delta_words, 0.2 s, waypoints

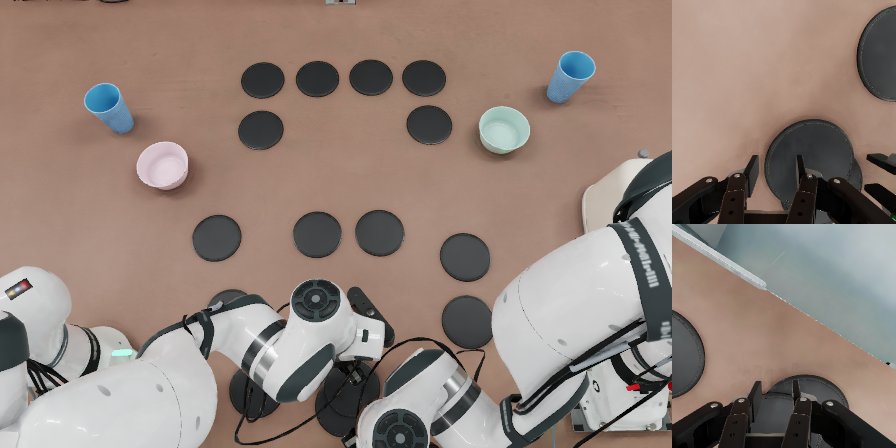R 54 1000 -25, -5 100 2, -83 -3 -55, 36. L 2 1001 82, 12 98 -16, 57 -20 -79, 42. Camera 1032, -1 93 36, 100 2 0

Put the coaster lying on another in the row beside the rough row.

R right 7 away 2 tipaway 1 ccw 2 tipright 1 open 1 L right 0
